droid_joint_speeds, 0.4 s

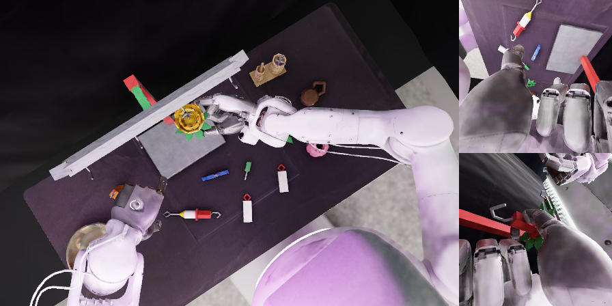R joints 74 -37 -1 82 -33 -22 23, 533 18 259, 8 100 0, -99 8 12, 14, tips -47 -82 192, -45 -105 193, -27 -77 97, -7 -80 91, 11 -88 81. L joints 132 -63 -36 109 -104 22 19, 433 200 272, 5 9 -99, 80 -61 -2, 79, tips -59 51 196, -60 143 197, -27 77 97, -6 80 92, 12 87 83. Camera 379 24 1045, 6 -5 -100, -58 -81 0

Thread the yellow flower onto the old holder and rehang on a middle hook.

[-0.11, 0.04, 0.15, -0.07, -0.11, 0.07, -0.04, 1.00, 0.000, 0.000, 0.000, 0.000, 0.000, 0.000, 0.000, 0.000, 0.000, 0.000, 0.000, 0.000, 0.000, 0.000, 0.000, 0.00, 0.00, 0.00, 0.00, 0.00, 0.00, 0.00, 0.15, 0.000, 0.000, 0.000, 0.000, 0.000, 0.000, 0.000, 0.000, 0.000, 0.000, 0.000, 0.000, 0.000, 0.000, 0.000]
